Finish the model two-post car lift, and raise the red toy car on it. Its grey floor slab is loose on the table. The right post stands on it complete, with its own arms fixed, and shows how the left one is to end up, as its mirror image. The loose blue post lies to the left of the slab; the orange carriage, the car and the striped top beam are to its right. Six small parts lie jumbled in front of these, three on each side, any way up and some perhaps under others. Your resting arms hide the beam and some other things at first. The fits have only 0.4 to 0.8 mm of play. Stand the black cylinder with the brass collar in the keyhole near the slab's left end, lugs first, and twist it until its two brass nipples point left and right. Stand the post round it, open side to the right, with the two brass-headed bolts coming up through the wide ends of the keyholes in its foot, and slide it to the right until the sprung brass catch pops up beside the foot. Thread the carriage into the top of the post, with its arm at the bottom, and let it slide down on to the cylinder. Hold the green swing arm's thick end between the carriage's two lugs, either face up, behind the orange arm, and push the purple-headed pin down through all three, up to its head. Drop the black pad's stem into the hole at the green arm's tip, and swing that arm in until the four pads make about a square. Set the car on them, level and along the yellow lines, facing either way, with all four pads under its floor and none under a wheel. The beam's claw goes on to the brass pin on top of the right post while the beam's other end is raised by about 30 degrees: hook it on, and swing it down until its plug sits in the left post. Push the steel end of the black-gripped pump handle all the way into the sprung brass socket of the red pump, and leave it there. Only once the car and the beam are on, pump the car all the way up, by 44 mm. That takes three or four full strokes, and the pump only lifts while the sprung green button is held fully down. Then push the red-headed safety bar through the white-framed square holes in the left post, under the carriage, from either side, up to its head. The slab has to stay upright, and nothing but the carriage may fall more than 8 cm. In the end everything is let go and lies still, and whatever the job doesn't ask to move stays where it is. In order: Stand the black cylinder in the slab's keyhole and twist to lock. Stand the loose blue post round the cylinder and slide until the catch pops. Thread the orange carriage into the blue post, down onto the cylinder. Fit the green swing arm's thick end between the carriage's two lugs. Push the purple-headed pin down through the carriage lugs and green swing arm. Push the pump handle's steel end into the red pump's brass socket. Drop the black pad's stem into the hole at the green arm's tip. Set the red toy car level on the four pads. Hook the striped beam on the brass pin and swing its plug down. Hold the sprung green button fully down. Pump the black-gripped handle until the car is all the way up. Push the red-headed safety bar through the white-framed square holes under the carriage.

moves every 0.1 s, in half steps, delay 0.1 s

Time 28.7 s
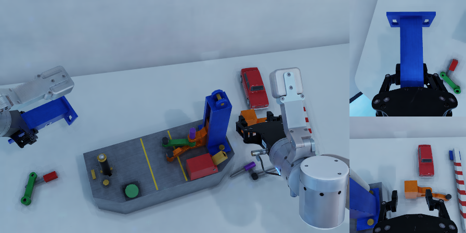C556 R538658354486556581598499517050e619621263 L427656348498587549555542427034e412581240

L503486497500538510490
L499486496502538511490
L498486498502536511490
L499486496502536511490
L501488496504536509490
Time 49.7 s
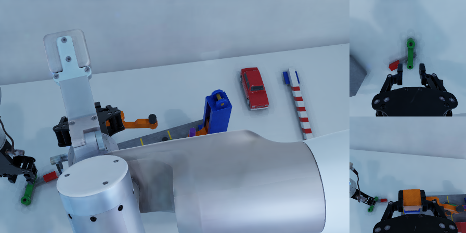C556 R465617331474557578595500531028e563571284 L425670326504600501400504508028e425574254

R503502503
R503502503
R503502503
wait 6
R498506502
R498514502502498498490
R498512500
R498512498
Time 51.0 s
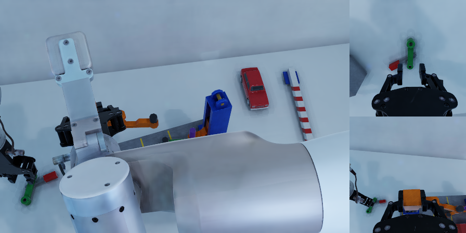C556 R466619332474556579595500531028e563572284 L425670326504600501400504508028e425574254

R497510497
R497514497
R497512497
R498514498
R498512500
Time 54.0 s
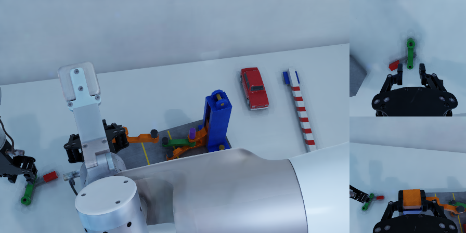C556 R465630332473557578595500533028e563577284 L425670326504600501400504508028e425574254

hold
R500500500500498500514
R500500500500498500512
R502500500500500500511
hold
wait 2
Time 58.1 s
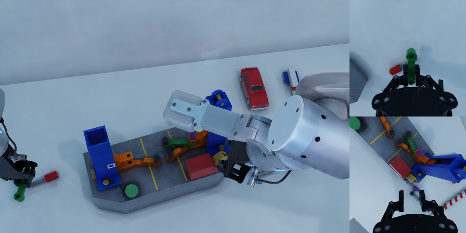C556 R521643325479591536530471591025e608561279 L426671324504600499401504511010e425574254

R538540523490468481500
R534540524489468483500
R530542521487468485500
R530544523487468485494
R528546523489468487494
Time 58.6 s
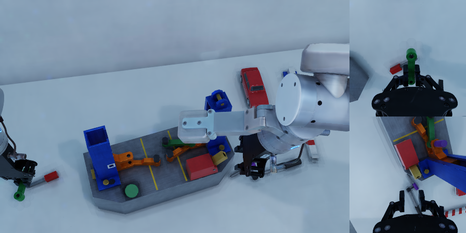C556 R528653328482596521500479598024e603557279 L426671324504600500401504511010e425574253

R523546524488466489495
R520550521486466489500
R513532513492482492500e484532515
R508530512493484494500e493538515
R502530509490480500500
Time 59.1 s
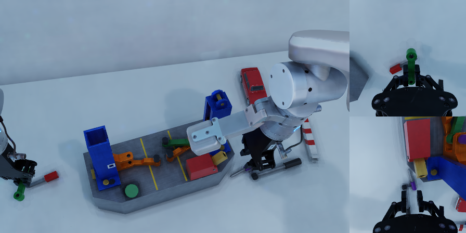C556 R533662333486599507473489596018e595560282 L426671324504600500401504511010e425574253

R504534511490480498500
R505522507495490497500
R501518506497492497500
R501518506496488499500e494530507
R501520504494488499500e494532507
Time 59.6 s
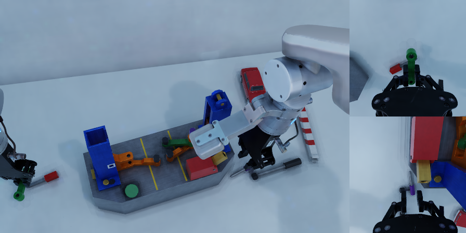C556 R534668335488599500459495591018e592566285 L426671324504600500401504511010e425574253

R498518502494492501500
R497514505496492499500
R497514505496490499500
R497512503496492499500
R500510502
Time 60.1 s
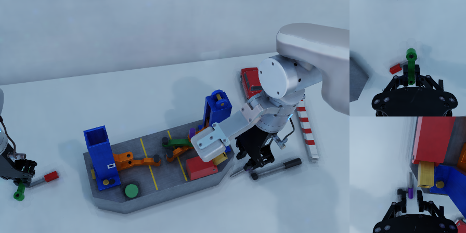C556 R533671336488599495452499588018e589571286 L426671324504600500401504511010e425574253

R500504500
hold
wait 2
L502488490
L504478480502502500491
L514452464502506498491
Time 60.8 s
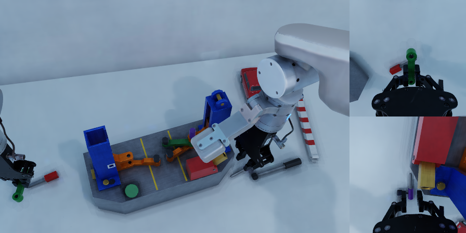C556 R533672336488599494451499587018e589572286 L426669323503600500401503511010e423571251

L519434451500508498491
L533418446502510500491
L539414445502512502491
L556412451502512500491
L561416456502510500491
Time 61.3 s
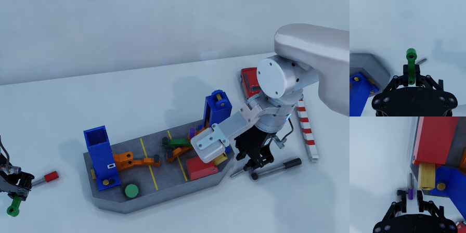C556 R533672336488599494451500587018e588572286 L433653311504600500402504518010e418558241

L577424468502512502491
L585432476501514504491
L584450490503512503491
L574468500502510502491e528476510
L569476503502508502491e527488518
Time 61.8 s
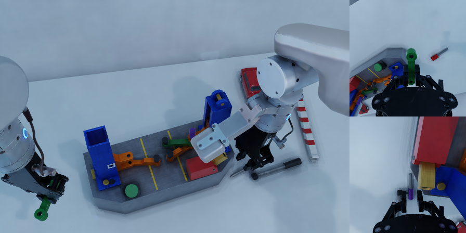C556 R533672336488599494451500587018e588572286 L454637305503600501404502527010e426542238

L574488510500508500491
L574494517500510502491
L573498523500510502491
L569508530500508502491e541510544
L566516535500508502491e540522550
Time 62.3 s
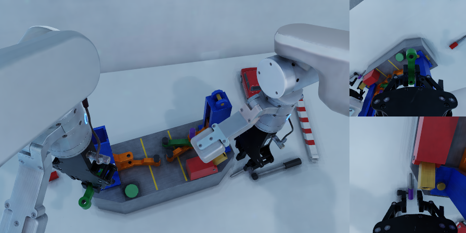C556 R533672336488599494451500587018e588572286 L471634310502600501406502533010e435541245

L566524533500508502491
L557532539500508502491
L549538546500508500491
L545544547498508500491
L537550547498508500491
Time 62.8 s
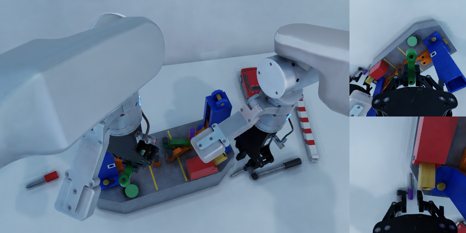C556 R533672336488599494451500587018e588572286 L484641321502600501408501539010e446548257

L526554549500508502491
L516556549499506504491
L508556545498506502491
L502550537498506502491
L497544530
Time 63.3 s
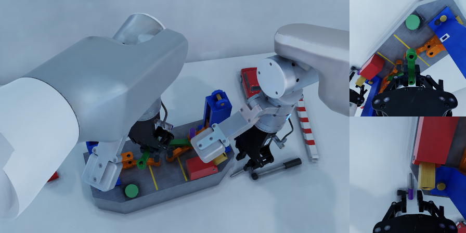C556 R533672336488599494451500587018e588572286 L487653333501600501411501545010e457558265

L501536525500504502491
L500528518
L501524513
L498520510
L498518508500502500491
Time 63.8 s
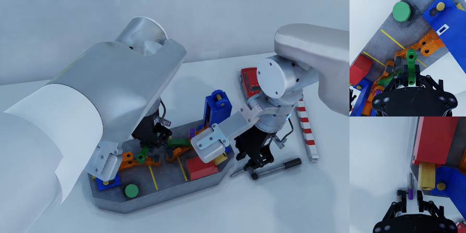C556 R533672336488599494451500587018e588572286 L486658337501600501411500546010e462565268

L498516508
L500516508500504500491
L500516510
L500514508
L502508502
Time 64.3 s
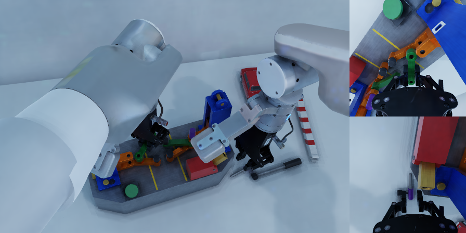C556 R533672336488599494451500587018e588572286 L485662340501600501412500547010e463568269

L504504501
L504502499
L502502498
L502504498
hold
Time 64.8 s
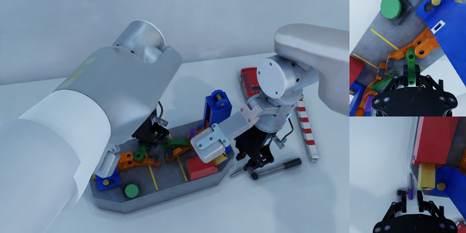C556 R533672336488599494451500587018e588572286 L485662340500600501412500548010e463569269

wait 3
L502502498502500500491
L495502497
L487500493e476504497
L485500495500500502491e480506500
L483502494
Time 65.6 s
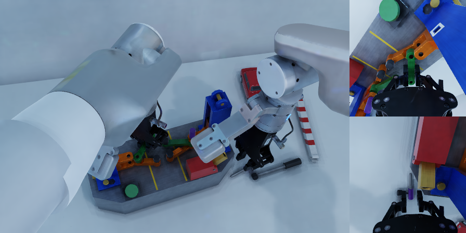C556 R533672336488599494451500587018e588572286 L484662339500600502412499548010e461569269

L483502494498498502491
L478500497
L480500500
L484502500
L489500502
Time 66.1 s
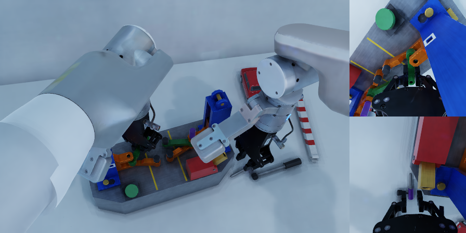C556 R533672336488599494451500587018e588572286 L482663338500600500412500548010e459569269

L492500500
L492500500
L492500500
L496500501
hold
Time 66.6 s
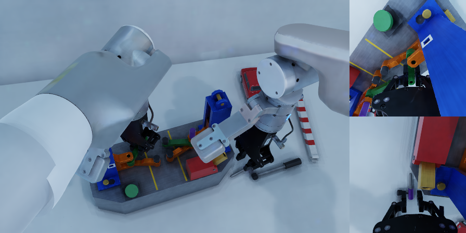C556 R533672336488599494451500587018e588572286 L481663338500600500412500547010e459569269

hold
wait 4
L500500500500500500514
L500500500500500500511
L500500500500500500509
hold
